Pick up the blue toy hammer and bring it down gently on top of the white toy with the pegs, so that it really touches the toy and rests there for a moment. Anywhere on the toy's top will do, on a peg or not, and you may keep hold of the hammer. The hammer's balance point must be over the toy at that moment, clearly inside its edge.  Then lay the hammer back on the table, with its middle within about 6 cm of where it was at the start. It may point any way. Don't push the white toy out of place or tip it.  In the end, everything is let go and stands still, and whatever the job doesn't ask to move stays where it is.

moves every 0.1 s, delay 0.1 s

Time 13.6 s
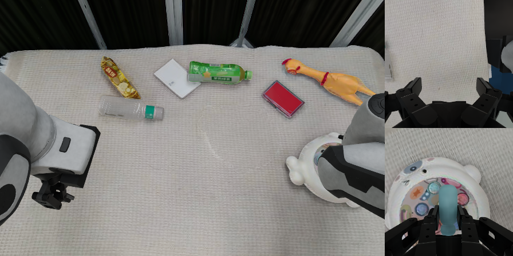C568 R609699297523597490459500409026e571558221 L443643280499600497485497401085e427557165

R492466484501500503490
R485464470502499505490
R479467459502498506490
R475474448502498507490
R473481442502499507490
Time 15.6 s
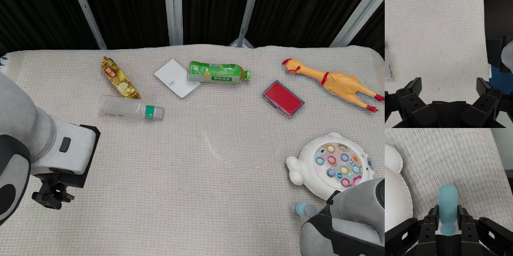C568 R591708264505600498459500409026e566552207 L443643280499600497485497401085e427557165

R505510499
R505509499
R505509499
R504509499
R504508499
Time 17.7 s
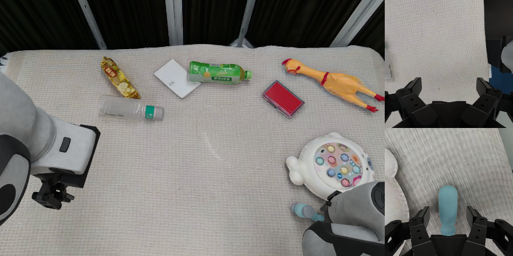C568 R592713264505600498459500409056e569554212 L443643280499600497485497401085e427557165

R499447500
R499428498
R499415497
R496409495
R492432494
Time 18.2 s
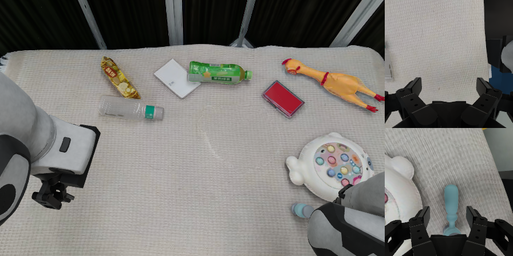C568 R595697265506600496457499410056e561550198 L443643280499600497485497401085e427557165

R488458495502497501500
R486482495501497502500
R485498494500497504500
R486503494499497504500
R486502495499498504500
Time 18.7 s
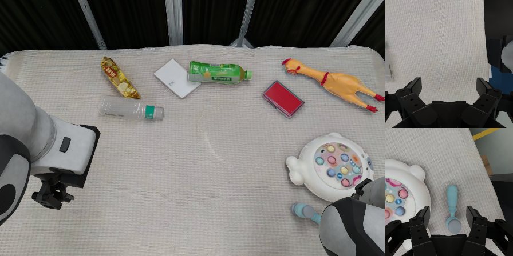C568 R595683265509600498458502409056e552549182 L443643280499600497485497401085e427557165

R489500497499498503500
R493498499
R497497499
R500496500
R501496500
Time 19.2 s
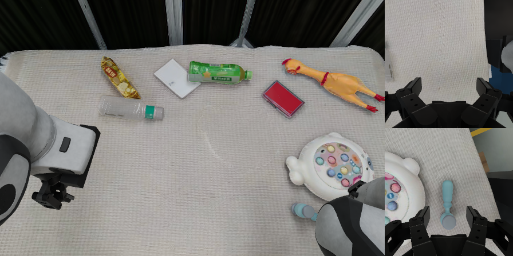C568 R592684264505600497460499409056e552549182 L443643280499600497485497401085e427557165

R501496500
R501497500
hold
hold
hold
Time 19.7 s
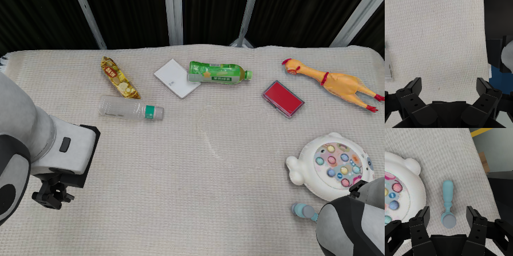C568 R592683264506600497460500409056e551549180 L443643280499600497485497401085e427557165

hold
hold
hold
hold
hold
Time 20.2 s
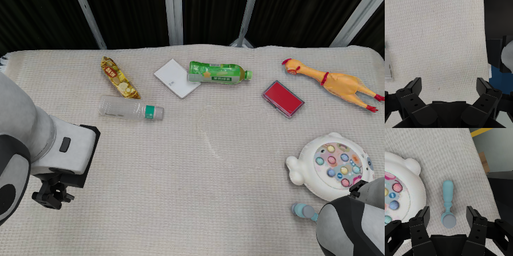C568 R592683264506600497460500409056e551549180 L443643280499600497485497401085e427557165

hold
hold
hold
hold
hold
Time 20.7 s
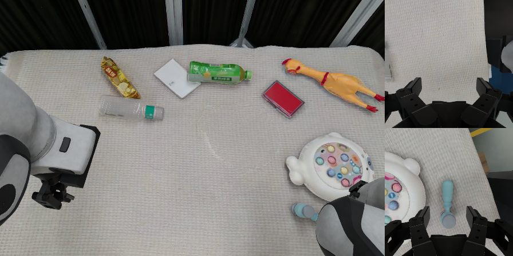C568 R592683264506600497460500409056e551549180 L443643280499600497485497401085e427557165

hold
hold
hold
hold
hold
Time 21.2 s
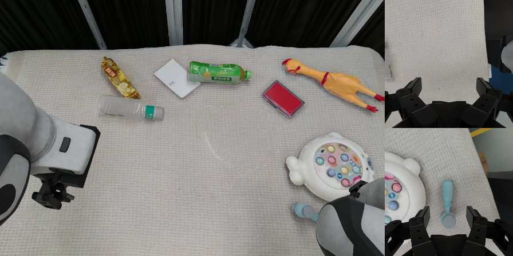C568 R592683264506600497460500409056e551549180 L443643280499600497485497401085e427557165

done
